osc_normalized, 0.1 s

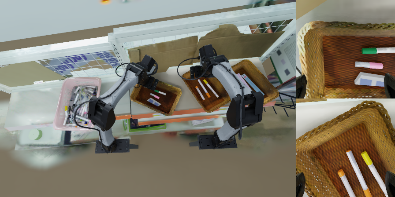R 383 -252 116, 26 -1 -96, -2 -100 0, 98. L 350 73 117, 18 -8 -98, -44 -90 -1, 98. Camera -24 -4 957, 31 8 -95, -4 -99 -10

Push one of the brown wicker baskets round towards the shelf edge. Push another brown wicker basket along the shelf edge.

[0.000, 0.000, 0.000, 0.000, 0.000, 0.000, -1.00, 0.006, -0.014, -0.010, 0.002, 0.002, -0.006, -1.00]
